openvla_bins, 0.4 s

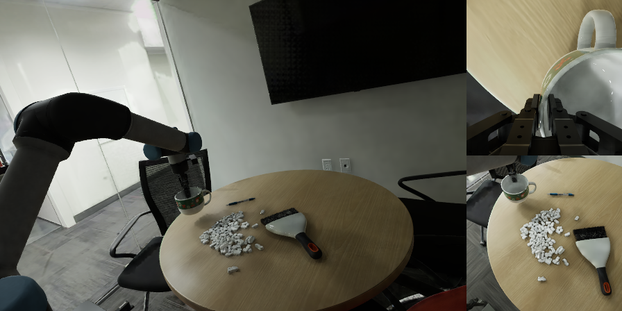R -207 170 1151, 22 94 25, 28 19 -94, 9. Camera 529, -23 -94 -27

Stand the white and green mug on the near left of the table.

128 127 128 128 128 128 1
